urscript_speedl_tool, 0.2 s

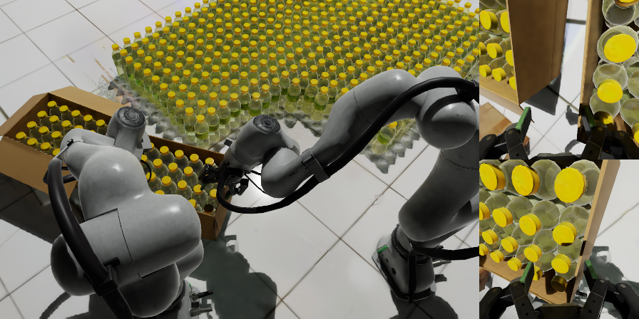R -61 1011 568, -42 90 -7, 90 41 -16, 80. L -398 990 630, -42 90 11, 86 44 -25, 80. Camera 1191, 1 82 57, 100 -2 0

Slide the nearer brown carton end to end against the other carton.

speedl(in_tool([-0.003, -0.044, 0.006, 0.01, -0.02, 0.00]), a=5) # right
rq_move(32) # right
speedl(in_tool([0.011, -0.038, 0.008, -0.01, 0.02, 0.04]), a=5) # left
rq_move(31) # left
